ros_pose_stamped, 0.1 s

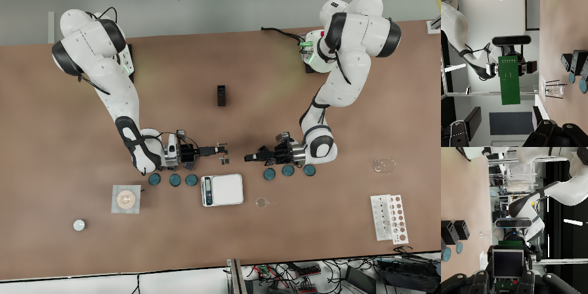R 461 -20 286, -4 100 0, 1 0 100, 35. L 503 77 287, 3 -100 0, 0 0 -100, 68. Camera 584 -39 1525, -11 1 -99, 7 100 0
right_pose: {position: {x: 0.4609, y: -0.0198, z: 0.2858}, orientation: {x: 0.010, y: -0.706, z: -0.708, w: 0.015}}
right_gripper: {position: 0.0354}
left_pose: {position: {x: 0.5029, y: 0.0772, z: 0.2865}, orientation: {x: -0.010, y: 0.708, z: -0.706, w: 0.011}}
left_gripper: {position: 0.0681}

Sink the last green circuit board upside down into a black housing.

right_pose: {position: {x: 0.4619, y: -0.0192, z: 0.2846}, orientation: {x: 0.010, y: -0.706, z: -0.708, w: 0.015}}
right_gripper: {position: 0.0001}
left_pose: {position: {x: 0.4852, y: 0.0541, z: 0.2869}, orientation: {x: -0.016, y: 0.709, z: -0.705, w: -0.002}}
left_gripper: {position: 0.0688}
